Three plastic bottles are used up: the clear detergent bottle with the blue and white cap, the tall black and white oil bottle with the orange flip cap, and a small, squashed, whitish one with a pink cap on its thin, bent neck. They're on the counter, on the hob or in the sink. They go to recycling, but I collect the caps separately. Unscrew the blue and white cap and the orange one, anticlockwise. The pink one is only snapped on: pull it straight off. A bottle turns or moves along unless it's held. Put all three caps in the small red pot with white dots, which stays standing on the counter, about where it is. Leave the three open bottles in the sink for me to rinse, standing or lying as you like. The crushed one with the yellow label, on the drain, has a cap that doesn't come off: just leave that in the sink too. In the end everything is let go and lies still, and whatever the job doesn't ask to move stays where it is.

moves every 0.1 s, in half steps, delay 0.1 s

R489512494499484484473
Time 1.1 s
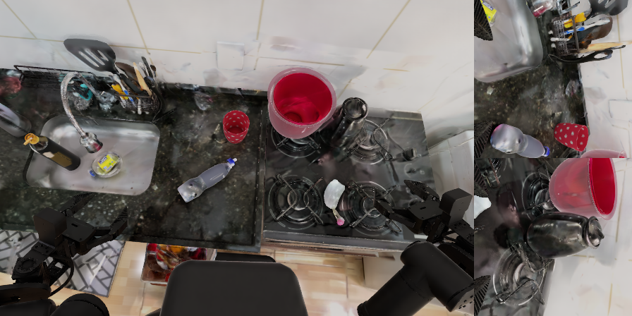C570 R616687301477557579596499528095e576679197 L425687290531557576592500462095e419651158

R477522488500468469473
R472534481498454458477e540472423
R472538479497446450489e562458417
R476542472494444444500
R475540474494444444500
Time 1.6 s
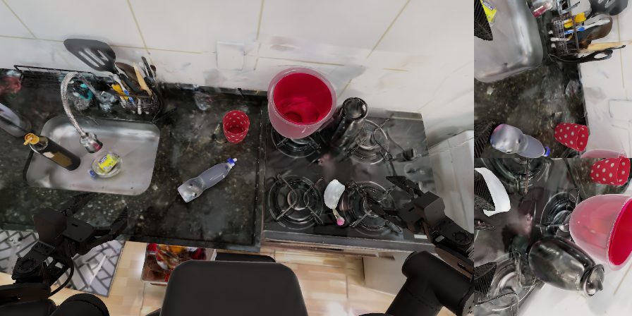C570 R609693299471567568568464564068e583674185 L425687290531557576592500462095e419651158

R477536476496444446500
R477534478498444445500
R477534478498446445500
R475532476498444445500
R475530476498444445500
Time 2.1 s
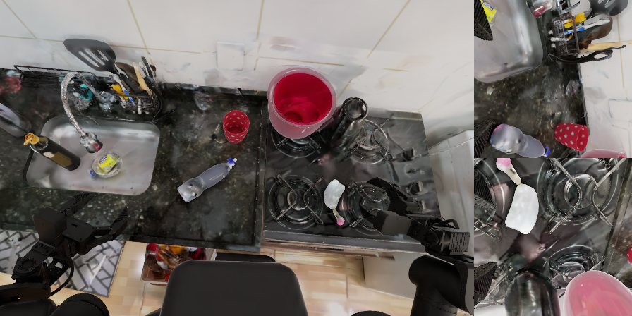C570 R603700294479581555503444583068e595664178 L425687290531557576592500462095e419651158

R474530479498444445500
R470528479500442445500
R470526479500442447500
R467526478500442447500
R468526480500442447500
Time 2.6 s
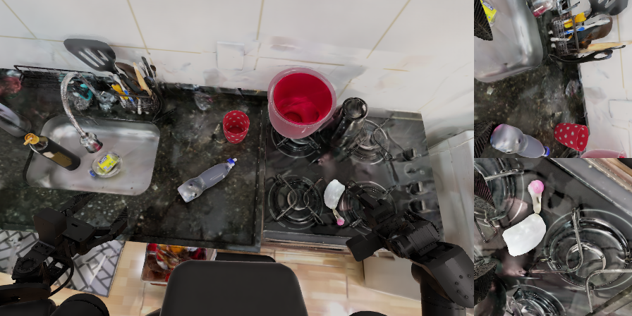C570 R598706290494587549442457569068e604655176 L425687290531557576592500462095e419651158

R466528482500442447500
R467530486500442447500
R471534495500448455500
R476538504499454462500
R486524503498474478500
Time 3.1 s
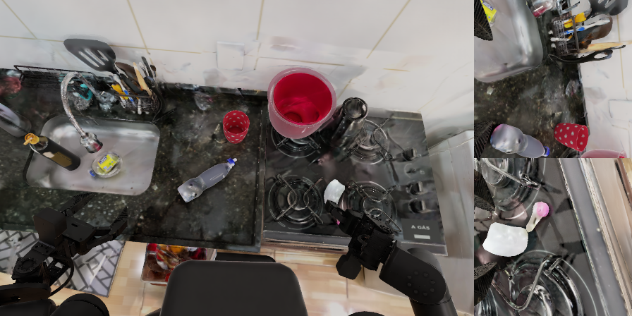C570 R592714287511585551405494530068e610650178 L425687290531557576592500462095e419651158

R490506500499492496500
hold
hold
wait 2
R501522514
R501546526
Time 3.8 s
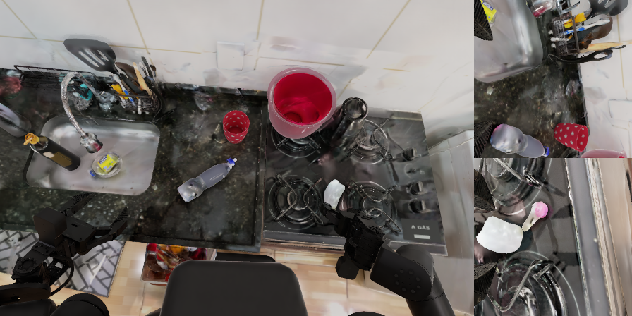C570 R591717288512585552403500522068e611650181 L425687290531557576592500462095e418651158

R502558532 Le474474493
R503558536 Le466466492
R504542530 L497506494
R502528520
R501518508498500500460 L505492526493500493475e432506541
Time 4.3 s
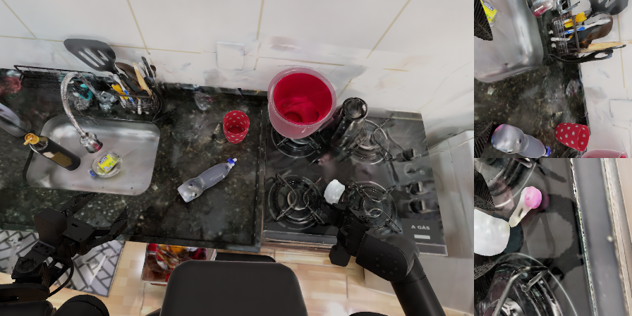C570 R591728296512584553402500522068e611654187 L425687290531557576592500462095e413649160

R501518496496500499460 L507488550484502489475e392540598
R504518487494500499460 L497478568485506495479
R500512490496500501460 L492472579484506493490
R500512490496500501460 L494472574487504494500
R500512490496500499460 L495470572489502496500e432500635
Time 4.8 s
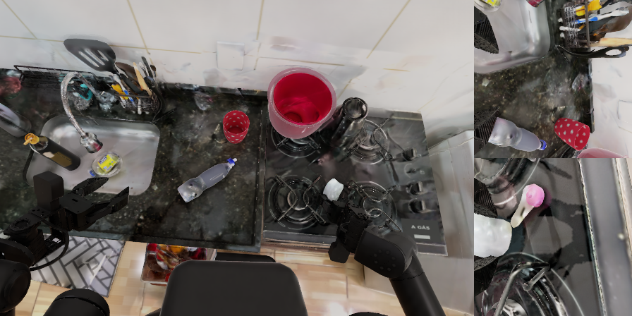C570 R592728297512584553403500522051e611655188 L426687301539566564591484461070e395659186

R499484492 L511478559487502496500e443484619
R497458493 L508488551486498501500
R485428507504496499490 L528486550486496499500
R476416513506492497490 L536486548484492499500e429410566
R437428520507486493490 L551490541482486503500e423382553
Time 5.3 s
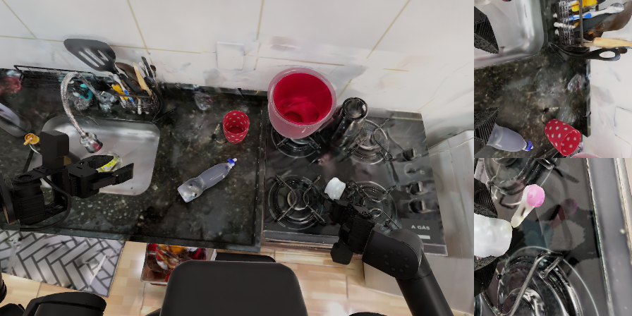C570 R588717296511585552402500520051e612654192 L433680317541572557591475466070e382653217

R404438532512482490490 L562506525479480508500
R374454536513480493490 L578508512481476508500
R371462539511480494490 L582500505485470507500
R367468539513476493490 L580498495489468504500
R416476528510484498490 L551500488491480504500e514504552
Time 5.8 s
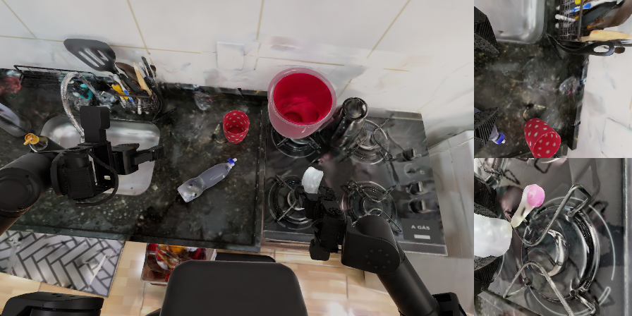C570 R565707303511579560401508507051e609660203 L450678323526579556596476490070e373635233

R417480526510486498490 L565494488492476501500e547564564
R396480532513480493490 L560490495494466501500
R366480533513474495490 L578494483493474493500
R369476537517472493490 L553498490493472495500
R367476537519470492490 L546504485493474495500e501418581
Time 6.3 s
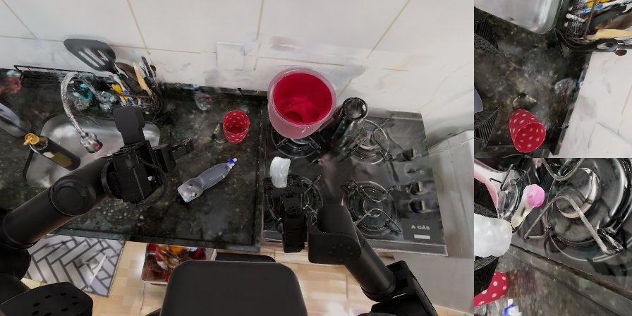C570 R536702311503570571402516488051e596670219 L470675322514580558595472516070e385644251

R366478535519468492490 L524506489494476499500
R368478535521468494490 L517508491494476499500
R370476535523468494490 L512520500491476498500
R372476532523466492490 L512532508491474498500
R372474532523468492490 L497530505492482500500e523466536
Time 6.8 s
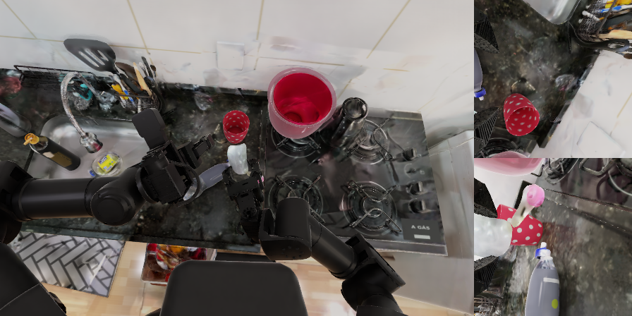C570 R506698319487557581409526467051e584673232 L479674323509580560588466532070e389630267

R376472534523472494490 L485522495493492505500
R395476528517480495490 L476516492493492503500
R419480521511486496490 L478520490493494503500
R454488513506492499490 L478520492493494503500e494482499
R485494505 L478520490491494504500e496482501
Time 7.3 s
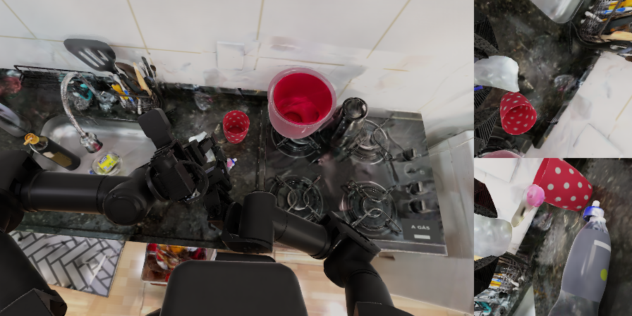C570 R481692326474546585418535456051e573671245 L480676324507580560587466535070e392626271

L485508495494496503500
L491506498
L496506499
L496504499
hold
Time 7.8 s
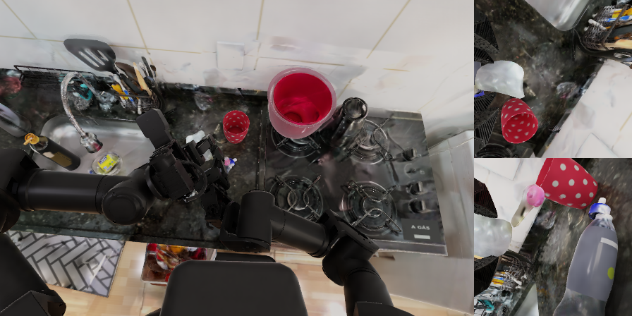C570 R480692326473545585418536455051e573671246 L478677323505582557587469538070e392625272

hold
hold
hold
hold
L502522512500500500507
L502546524498498502507
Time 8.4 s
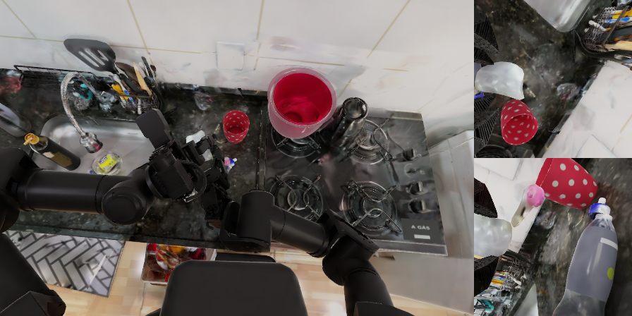C570 R480692326473545585418536455051e573670247 L478678325505582558587468538071e392625272

L501560528497498505505
L504558530
L502544522e510498508
L501530514e508492509
L500512510500502500460
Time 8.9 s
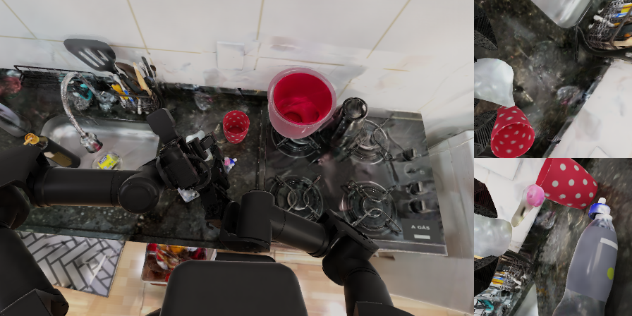C570 R480692326473545585418536455051e573670247 L478690330503583556587470539077e395627273

Re506492511 L501504504500500500460
Re507490513 L498500502500500500460
L500500502500500500460
L500502500500500500460e503480507
L500502500500500500460e504478509
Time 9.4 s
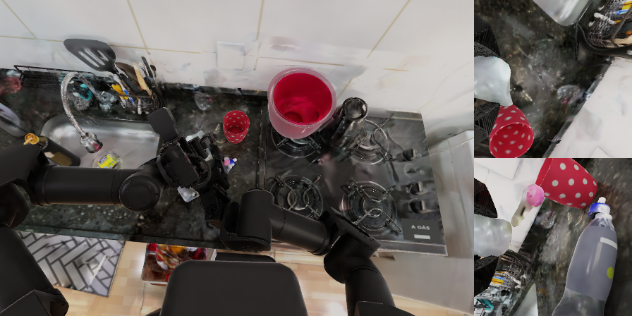C570 R480692326473546585418536455051e573670248 L478691331503583556587470539056e395626274

R500500500500500500519
R500500500500500500519
R505490483500500500516
R512484465500500500508
R519480450494496509500 L500500502e499478504
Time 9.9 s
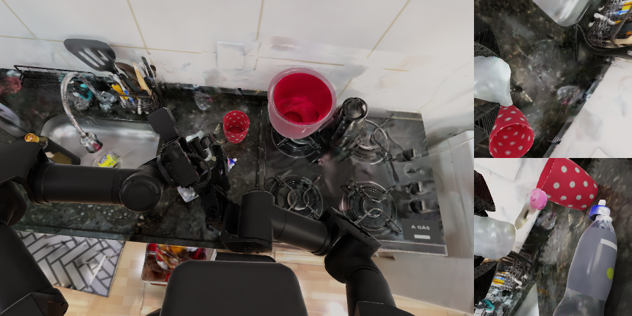C570 R481690324474545585418536455068e576669247 L478691331503583556587470539056e395624274

R527480440489494518500e563494470 L498502502499502496490e494478499
R549492448479492539481e616478444 L495508505500506488490
R561506454471488552480 L487518507496508480490
R578520471466492555470 L481528510493510473490
R570530474458492557480 L479528516494512467490
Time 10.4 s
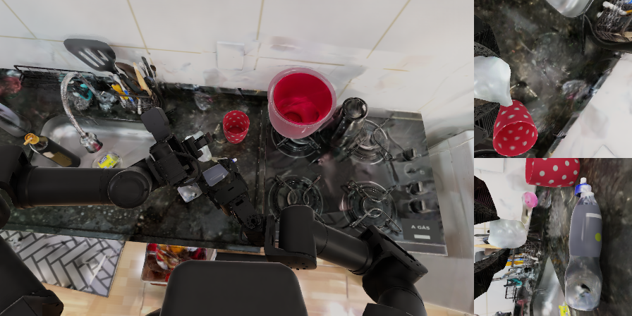C570 R487686311449545573417498444052e596665234 L478694332517582554585460534055e389622270

R564536494460498556484 L471532518493512463490
R554536506460504558491 L471534518491514461490
R535536514464504556495 L469530520492510469490
R523532524471506552500 L471524520495506474490
R510524521482506532500 L486516511497504482490
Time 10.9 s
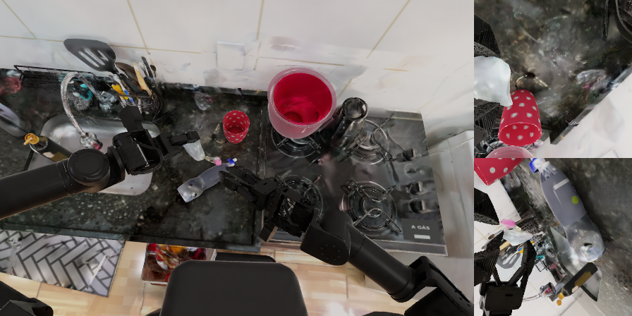C570 R497690310424530557439437452032e611658217 L474701336549575544573437526055e379621257

R504518509490504514500 L485512509497502493490
R498504502495500507500 L496506503
R502504502 L499502504
L504498501
hold
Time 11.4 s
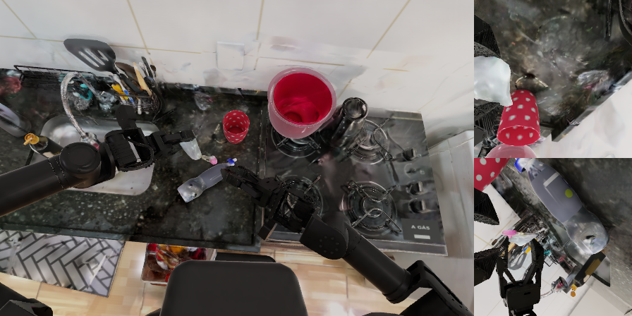C570 R498693312422526556446428457032e609660216 L472703337554573542570433525055e378621256

hold
hold
hold
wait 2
R485510507505504503500
R472520513509506504500
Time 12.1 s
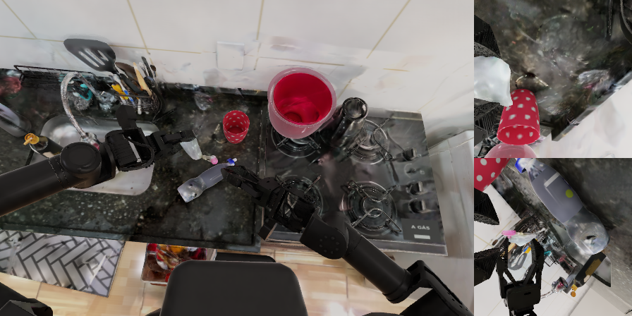C570 R498693313422525557445428457032e608660216 L472703337555572542569433526055e378621256

R459524512503502506500
R459518518
R467508520
R474504515
R485502507500500500467
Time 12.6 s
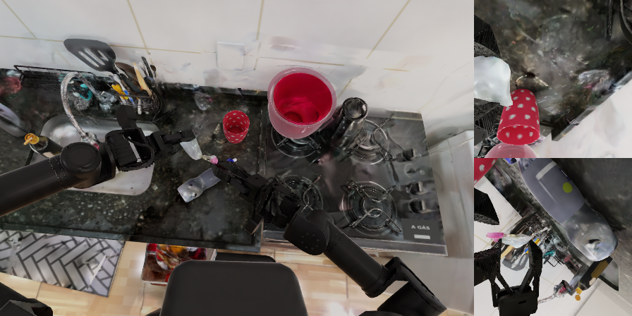C570 R490697318423522560446428456032e601667218 L472703337555572542569433526055e378621256

R492500501500500500467
R496502499500500500477
R496502499500500500484
R504500491500500500484
R513498485500500500484
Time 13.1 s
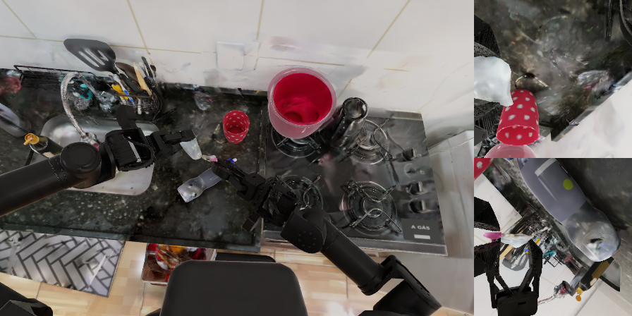C570 R489697318423521560446428456016e600667219 L472703337554573542569433526055e378621256

R530494474
R543490468 L495500505
R530498478 L484502511
R513502493 L482504512
L503500495
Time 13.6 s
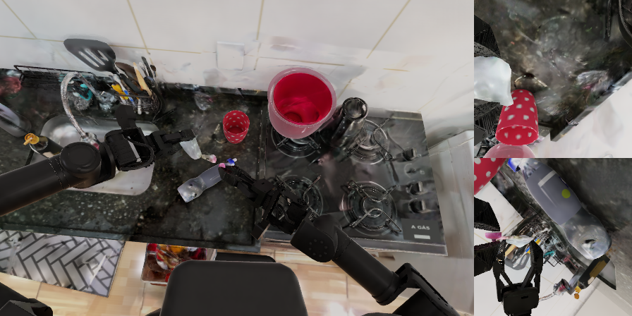C570 R495696313423522560446428456015e605664215 L472703337554572542569433526055e378621256

R500496500 L505500495
L504500497
hold
hold
hold
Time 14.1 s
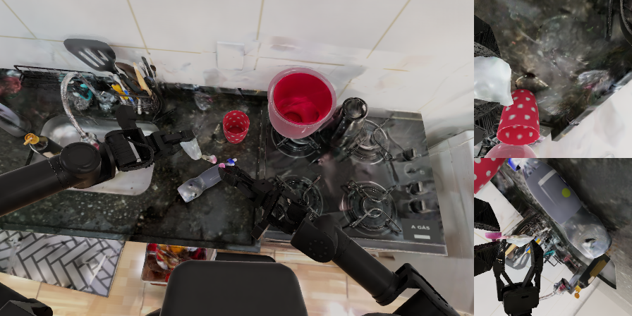C570 R495695313423522560446428456015e605663217 L472703337555572542569433526055e378620256

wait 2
R503480514488490490490 L476512501503510507490
R505460528476482480490 L452526503505520515490
R508444574475480466490 L412532508506536529490
R498458596471476457490 L390530509508550541490
R494462619478478449490 L383528516505552546490
R490474622485478440490 L386532513497552549490
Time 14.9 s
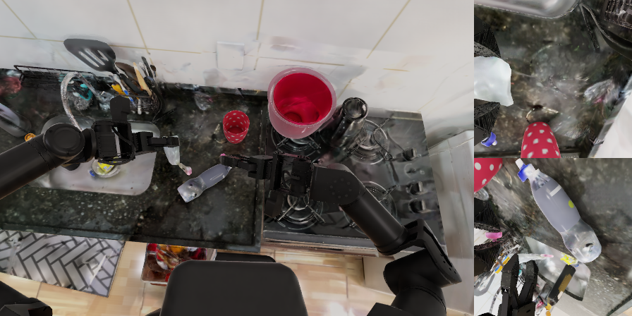C570 R496694323426558534433434467015e601654243 L454711335547584528588452496055e380618260

R493482611492478438490 L391542516494550552490e553498565
R497486604498476437490 L395548518491546551490e564508567
R523496587510472433490 L414562516488542545490
R543496577520466433490 L417574516490540545490
R556498550524468455490 L433586513493534536490
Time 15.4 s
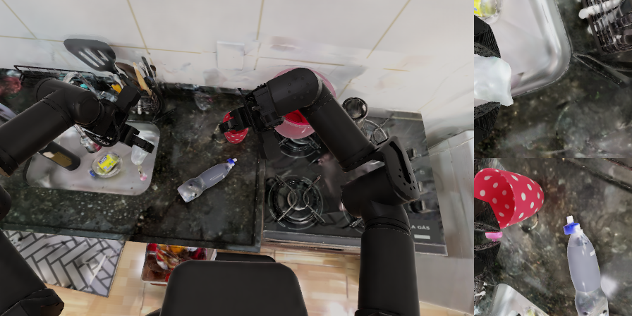C570 R500696346466592519415479451015e573628279 L426725339512599507589493456055e395618275

R563496531523470473490 L445596508493528530490
R549504513514484487490e540470497 L464606501495518519490
R521502504505496495490e520472500 L481608495496508509490
R513498506 L486596492497502505490e545572502
R507498503 L493584493e540568497
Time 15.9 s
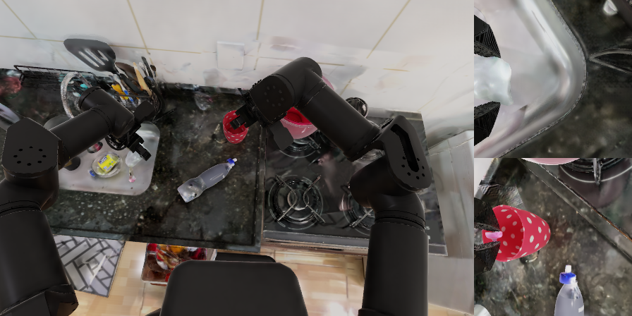C570 R509696351478594526423499437015e572617281 L416749342494600504580507440055e410628283

R504498501 L504560491
L503538493
Re500482502 L500516500500500500518
Re498480502 L500506500500500500518
R507498503 L498502500500500500515
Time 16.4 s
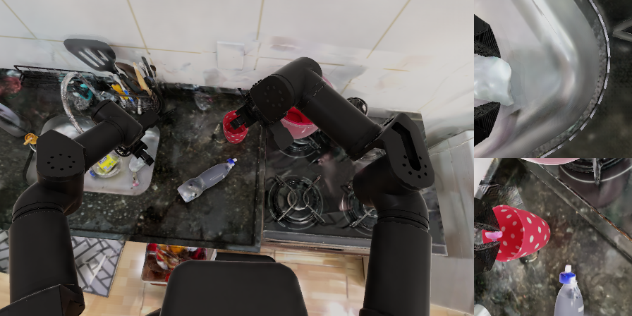C570 R510696351478594526423500437015e572616281 L416760341494600503580507440060e416638283

L498502500500500500507
hold
hold
hold
hold
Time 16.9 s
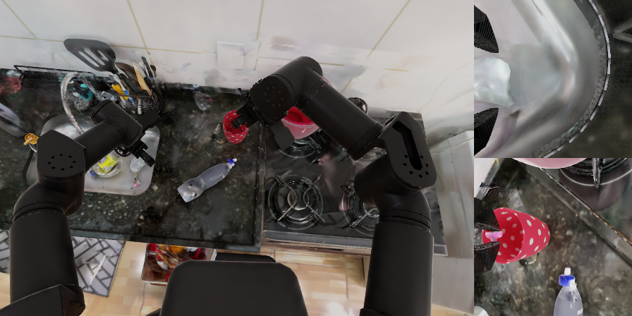C570 R510696352478594527423500437015e572615281 L416760341494600503580507440071e416638283

hold
hold
hold
R495522507 L500472500
R490544514 L500442500
R487566515 L497430505506498501500
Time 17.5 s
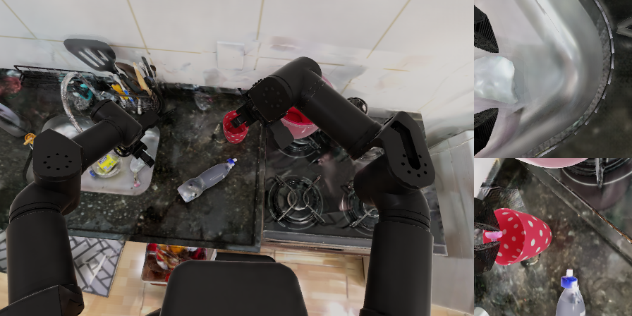C570 R509698353478594527423500437014e571615281 L416757340493600502580507440071e414636282

R484576513 L499436504512496500500
R484574511 L495456493521494502500
R486568511 L486470488529494505500
R489552508 L479484475534492506500
R493538503 L472490469540490509500
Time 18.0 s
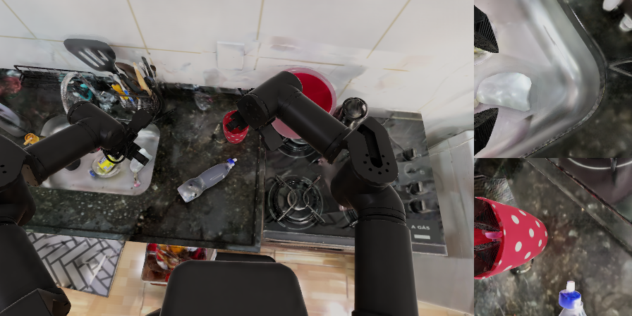C570 R506714358478594527423500437014e562621282 L412745340488597521582522447071e395629273

R496520501498500498514 L454488462553482510500e412518388
R500508498498500498505 L439486457561476511500e420520381
L422482454560468505500
L419476458557464499500
R505482495 L404458467553462490508
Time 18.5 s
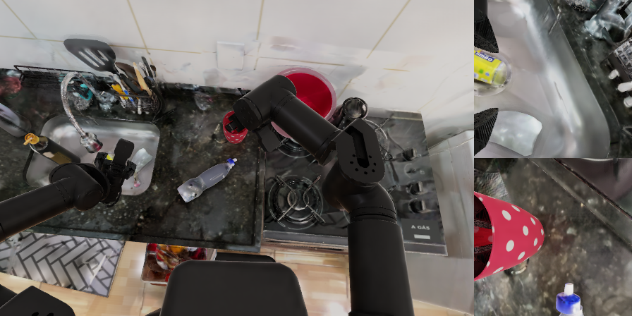C570 R505717358478594526423500436020e559622282 L397738335470571564586549487071e377631248

R510464490 L402452468550462482508
R512438488 L390438468547462479507
R517426484 L396438465544468473500
R517420484 L390436458541474472500
R517420484 L393442451539478470500
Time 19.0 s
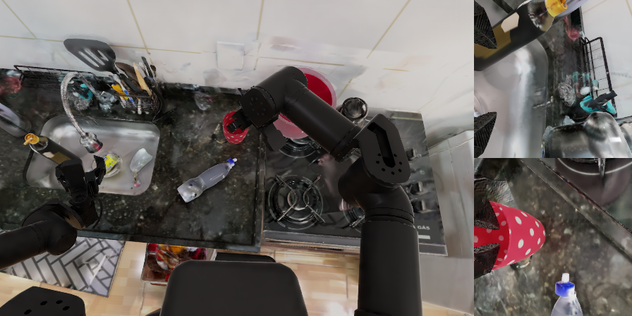C570 R509704353479594525423500437019e567618282 L370719329458542581591519537080e371628234

R514432489502500502522 L404464463533484480500
R511442492502500502522 L419484483528488487500
R507468495502500500517 L460498493515494493500
R502488502502500502507 L489504494
hold
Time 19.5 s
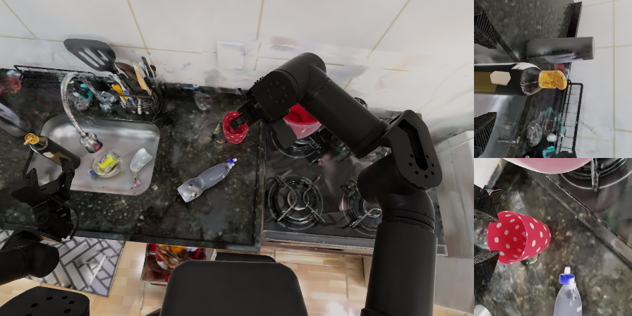C570 R511693351479594527423500437040e573613281 L354714325455531584588500547080e370628231

hold
hold
hold
L489506518
L480514536
L470516559
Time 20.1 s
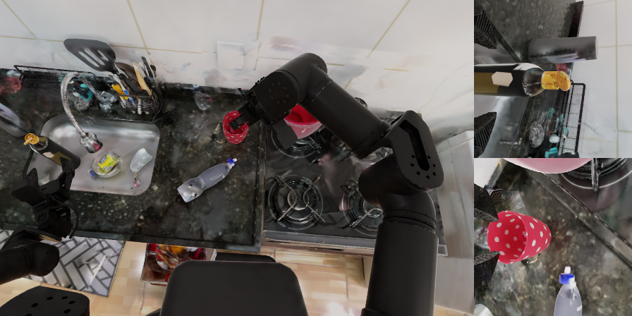C570 R511693351478594527423500437041e574613281 L352716326455531584588500547080e371629232

L464518570
Re498486502 L466514566
Re498484502 L470510559
R505498503 L479506541
R500498500 L485500529
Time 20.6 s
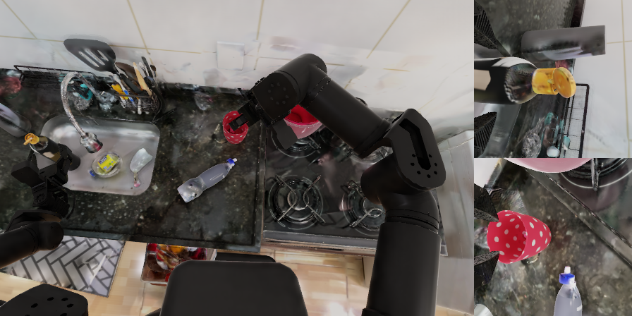C570 R511693351478594527423500437041e574612281 L345721340456531584588500547080e374636237

L493500516500498500460
L498496509500498500460
R503480485485514509500 L499496506500500500460
R506460468473528519500 L499496504502500500460
R509454470466540527500 L501470504502500500460
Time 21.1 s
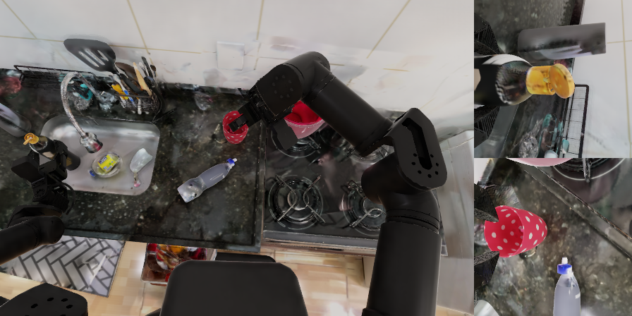C570 R511690347475595521419491442041e574611281 L343722343455531584588500547059e375636238

R511464463459544530500e523494494 L501442504500500500460
R514478467458542526500e523498494 L501410496510504510490
R520484474461542522500 L502394487518508519490
R513484473459542522500 L540432456523514524490
R517490470455542521500 L570462428528518529490
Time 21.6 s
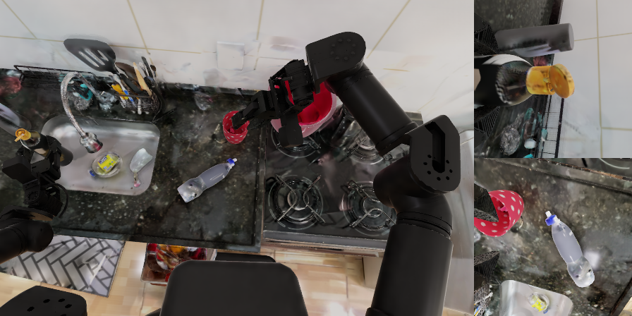C570 R510680337454589499412455485041e580611279 L347705340457520588590506543059e372630234

R515492471451548519500 L593498423521518525490
R512490469447550520500 L595504431517514523490e514544487
R511490463445548521500 L598492447517512523490e509536484
R510490466443550521500 L599490453514510522490
R506488466443550519500e570522450 L605486462512510520490
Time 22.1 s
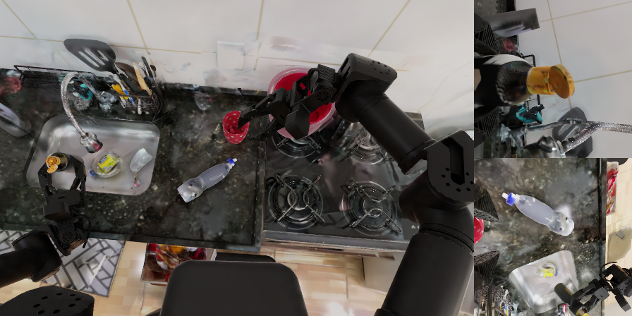C570 R511674331433573486431445546041e593615272 L373702323469494595592522531059e374639232

R506488466443550519500e567520447 L613482473512510520490
R498480468443550521500 L617478482512508520490
R501482471442550517500 L620474490510508521490e506524466
R499480474442550515500 L615470495508504521490
R499480474442550515500 L614470499506502521490
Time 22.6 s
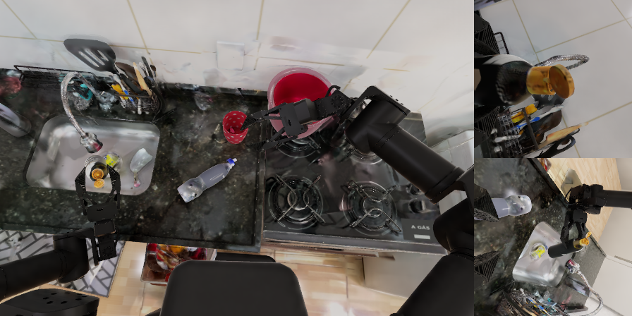C570 R510669325415551490474475593041e609617260 L403698316481481596588539525059e376644229

R499478476444550515500e543500447 L618462510506504521490
R498480476444550515500e539504448 L617456519506504521490
R493476475444550515500 L614448531504502522490e524540487
R493480475444550515500 L613442540504502522490e531550482
R492478477444550515500 L600440544504498522490
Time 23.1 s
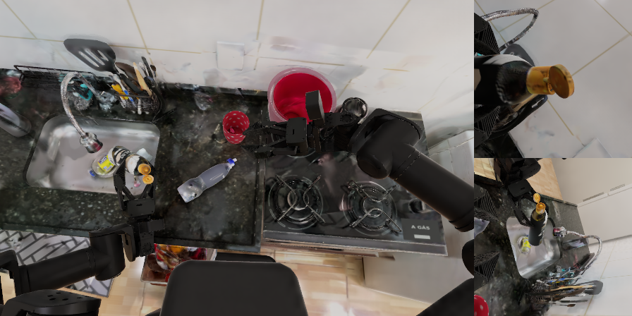C570 R508663320408538510522528594041e618616248 L434690320490476596578559523059e381652228

R492480479443550513500 L599442550504498524490
R486482480445550512500 L599430561506498521490
R482484479445550512500 L595426563504498522490e566558524
R475494484452544513500e507520482 L594424566504498520490e573556533
R468500492459538512500e499528496 L582424566505496517490
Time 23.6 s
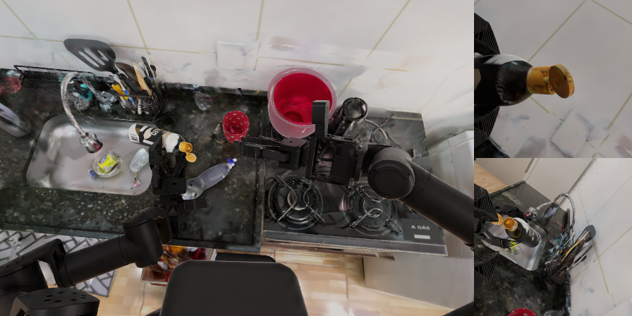C570 R505657318415538536552570548041e623615240 L460678334495475597561576523059e394665232

R478506490475520507500 L575432553507498515490
R487504484493502503500 L566440536506500511490
R497502496 L536466518505500505490
R499502496 L509478506
L498488502
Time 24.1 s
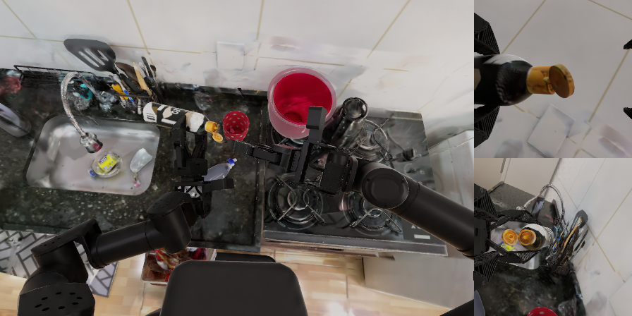C570 R502657317418540541554578531041e623618239 L475669344497473596553582524059e407671243

L500488500
L500486500
L498486500
L498490502
L498494502
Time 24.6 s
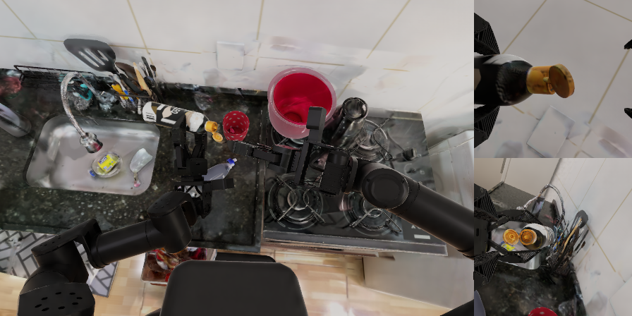C570 R502657317418540541554578531041e623618239 L475668343497472596553581525059e407671243

L498496500
hold
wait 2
R486504513501498494500
R472508526502498489500
R461508530503498493500
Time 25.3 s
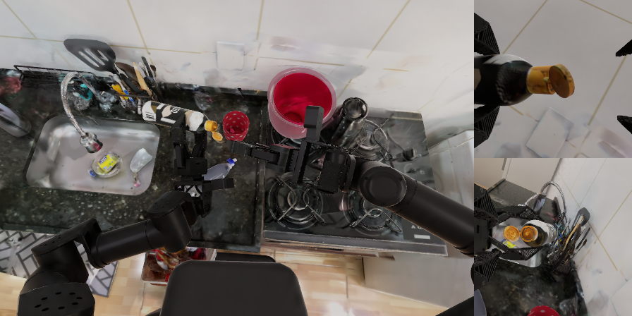C570 R500659318419542541556577531041e622619241 L475667344496472596553581526059e407671243

R458512526
R467514518
R474512513
R487510508502500498460
R495506505502500498460
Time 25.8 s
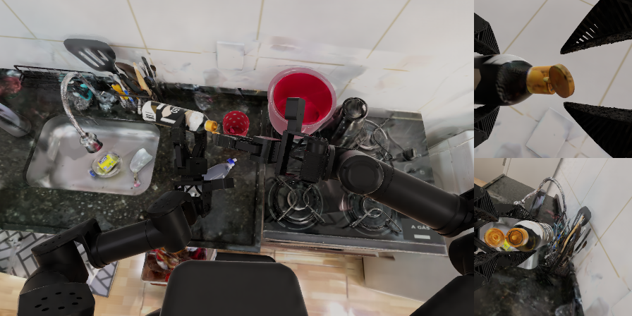C570 R492661323420544541557575532036e616621250 L475667344496472596553581526059e407671243

R499502504500500500469
R498500502500500500474
R503504504521490490474
R505508507541478478474
R510510510563464466490
